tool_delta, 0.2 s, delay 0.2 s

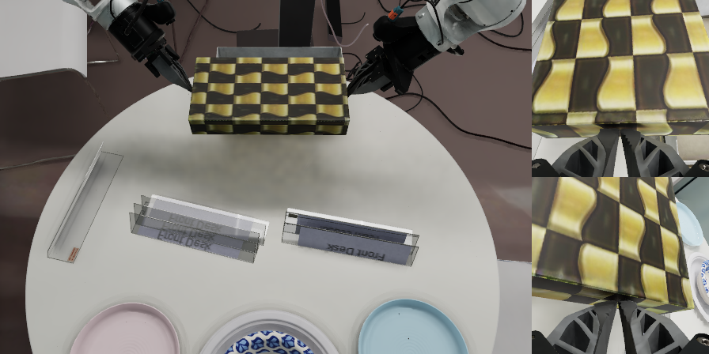R -145 615 542, 63 64 -44, -1 -57 -83, 0. L 153 609 531, -63 77 -7, 0 9 100, 0. Camera 803, 0 87 50, 100 0 0

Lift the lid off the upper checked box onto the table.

R466517537499501500500 L484460537498501501500
